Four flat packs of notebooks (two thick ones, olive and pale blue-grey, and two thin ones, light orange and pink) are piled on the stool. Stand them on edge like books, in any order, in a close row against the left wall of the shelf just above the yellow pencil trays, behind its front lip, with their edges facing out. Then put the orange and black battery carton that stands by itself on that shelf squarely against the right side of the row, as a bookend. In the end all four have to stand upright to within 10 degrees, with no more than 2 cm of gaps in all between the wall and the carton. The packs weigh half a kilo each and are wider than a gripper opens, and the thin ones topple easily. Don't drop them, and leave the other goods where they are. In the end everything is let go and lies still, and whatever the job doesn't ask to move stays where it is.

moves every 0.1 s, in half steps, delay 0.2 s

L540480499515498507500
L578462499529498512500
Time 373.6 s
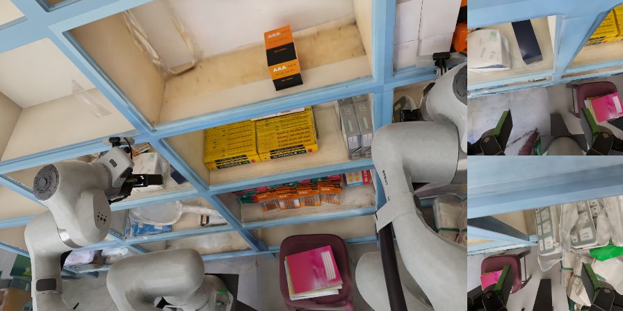C553 R555682373504588548599503487088e525638225 L373682365503589546599502489088e383668223

L618448498542496518500
L638446492550494524500
L648460489555496527500
L648474489553496528500e413598491
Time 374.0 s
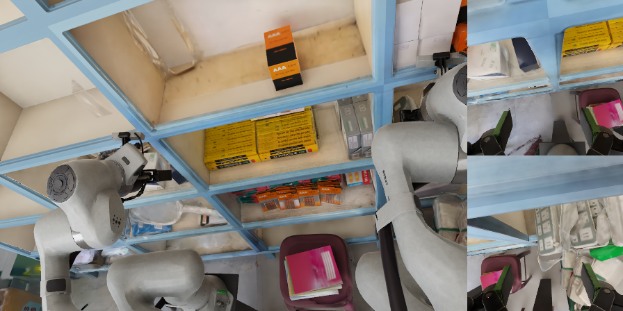C553 R555682373504588548599503487088e525638225 L384677366497584554599510489088e381672222

L648498495548502524500
L650514499540506523500
L645536505532508519500e451470510
L638552512526508518500e477438512
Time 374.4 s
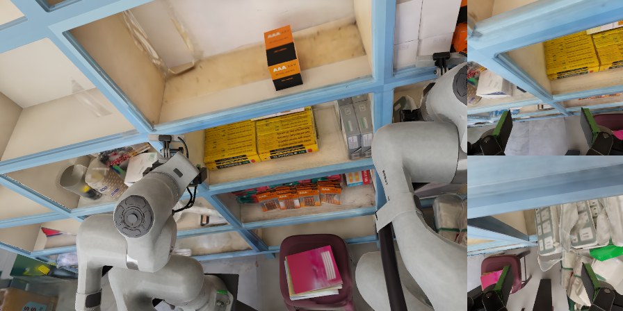C553 R555682373504588548599503487088e525638225 L410673365483565574595530495088e373683221

L636574518515512513500
L638594520507516509500
L630612521500520504500
L622622520496522500500e534392525
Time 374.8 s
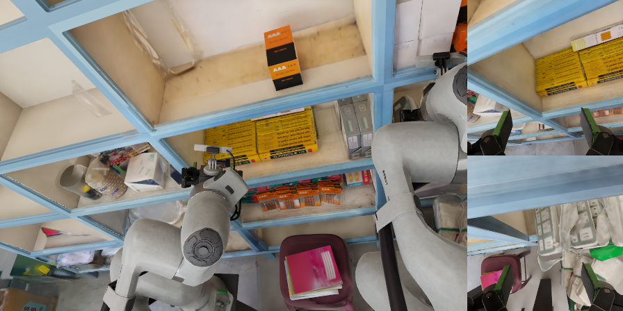C553 R555682373504588548599503487088e525638225 L427678366481552583592539497088e369680222

L612630516494522497500e545394528
L602634517491522493500
L590642516487520491500
L580644515485516489500
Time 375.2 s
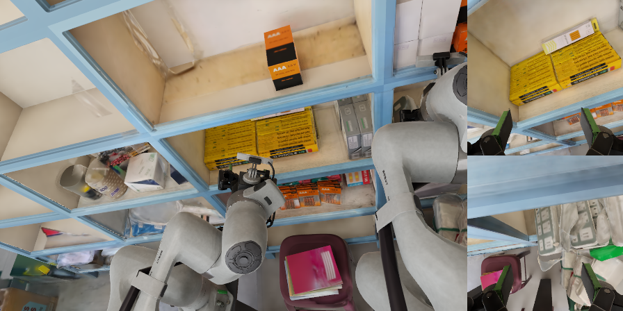C553 R555682373504588548599503487088e525638225 L445695368489551586590542486088e374666224

L571650510483512487500
L565654504481510486500
L558656497477506486500
L555658491475504486500
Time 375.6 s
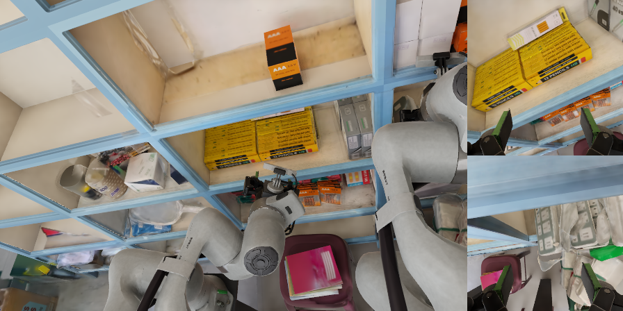C553 R555682373504588548599503487088e525638225 L459718370501555583589537474088e387653231

L551658484473498484500
L548658478471496484500
L540656472468492483500
L534654471468488483500
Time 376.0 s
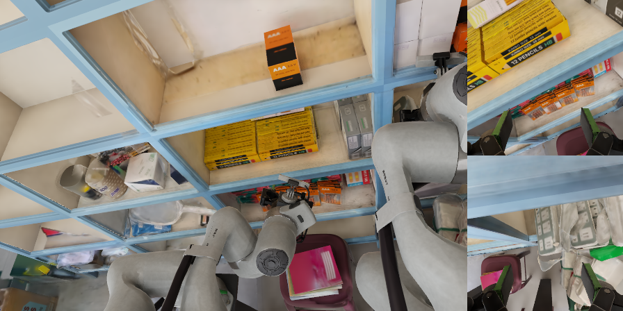C553 R555682373504588548599503487088e525638225 L464739368505562578590531469088e403645238

L527652468468484483500
L523650464466482483500
L517648462466480483500
L513648461466478483500
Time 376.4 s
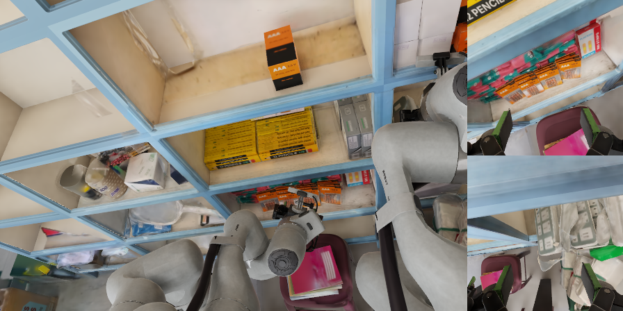C553 R555682373504588548599503487088e525638225 L467763363506573569593522469088e422643251

L506646457467474485500
L502644456467472485500
L498642454467470487500
L494644454469470487500
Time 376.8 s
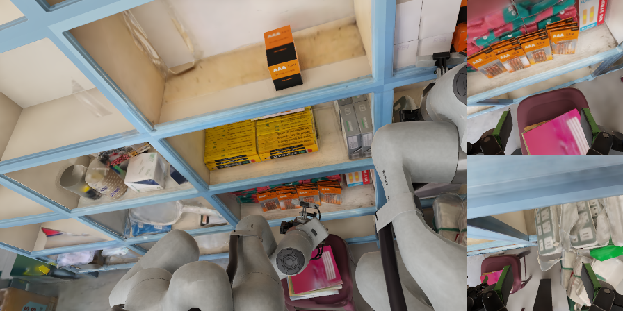C553 R555682373504588548599503487088e525638225 L467786356504583556596512476088e438646266

L493626464473474490500
L492612477479478492500
L490600483485480493500
L490594483488482495500
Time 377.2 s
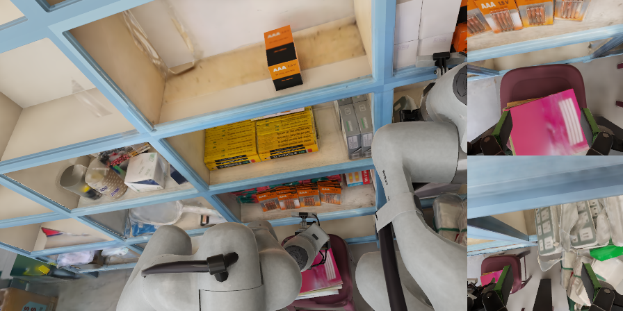C553 R555682373504588548599503487088e525638225 L466806348501592540599503490088e449651284

L495570486492488497500
L499548494496494496500
L502528502
L504516502
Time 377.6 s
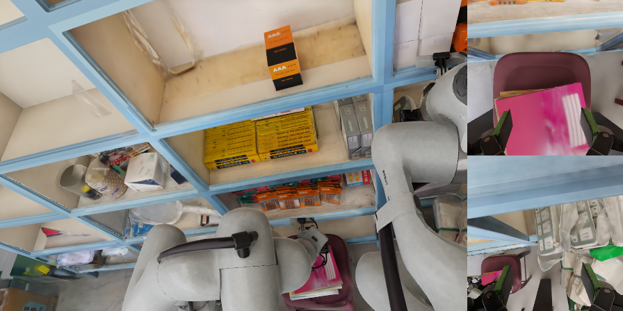C553 R555682373504588548599503487088e525638225 L464816345500594535600501498088e454656291

L502514502
L502514500
L500512502
L498512504
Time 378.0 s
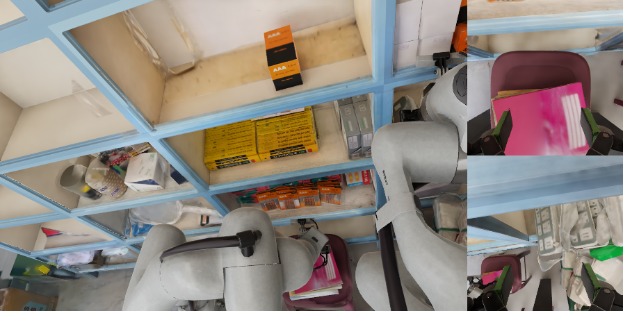C553 R555682373504588548599503487088e525638225 L465816345501594534600500498088e455658292

L498508504
L500504502
hold
hold
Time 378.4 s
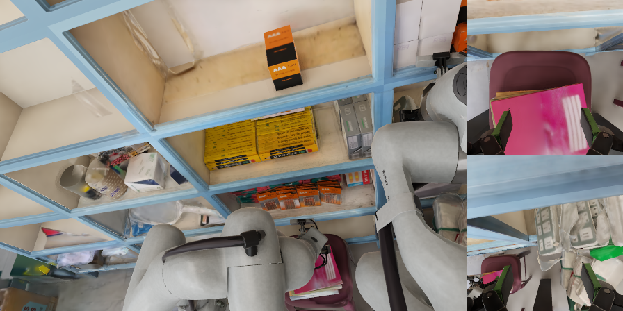C553 R555682373504588548599503487088e525638225 L465818346501594535600500498088e455659292

L502496498
L500496498
L500496498
L500496498
L500496498
L500496498
L500496498
L500496498
L500496498
L500496498
L500496498
L500496498
L500496498
L498508526
L497520552
L496526569
L497546585
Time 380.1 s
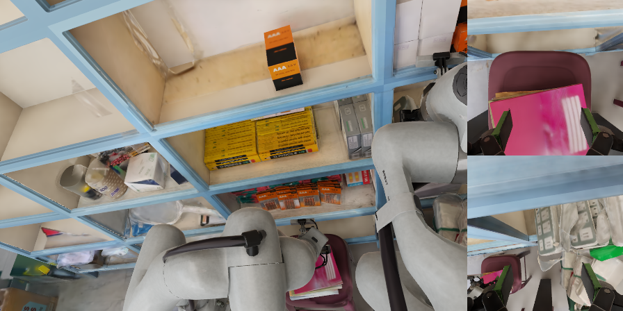C553 R555682373504588548599503487088e525638225 L465818346501594534600500498088e456660294

L497562587
L496562571e528578540
L497570552504506502500e528586518
L499570536504504502500
